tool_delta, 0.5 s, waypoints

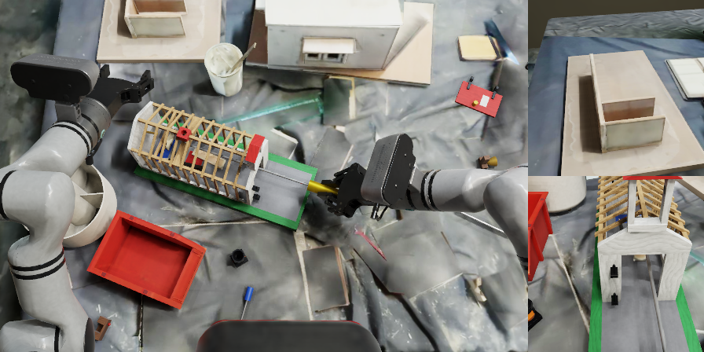R 103 790 244, -63 74 24, 35 0 94, 18. L -233 691 410, 11 58 81, 99 1 -15, 64. Camera 853, -1 95 32, 100 1 0

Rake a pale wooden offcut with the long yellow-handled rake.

R489501511500500500482
